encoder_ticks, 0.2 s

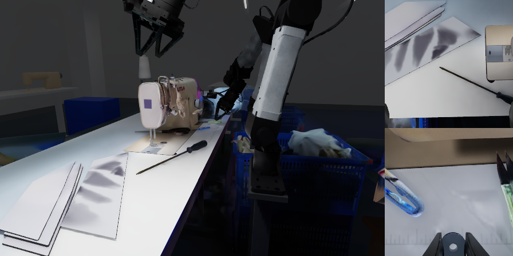R joints -58 76 35 -35 -28 -52, 192 -317 45, 52 6 -85, -2 -100 -8, 19. L joints 13 78 99 -84 6 12, 276 204 305, 46 0 -89, -1 -100 -1, 98. Camera 45 723 265, 24 -94 -25, -97 -25 0
1392,2909,2445,1655,1727,1455,19,2192,2932,3173,1088,2114,2183,98

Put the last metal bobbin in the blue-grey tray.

1298,3093,2639,1642,1661,1320,0,2192,2932,3173,1088,2114,2183,98
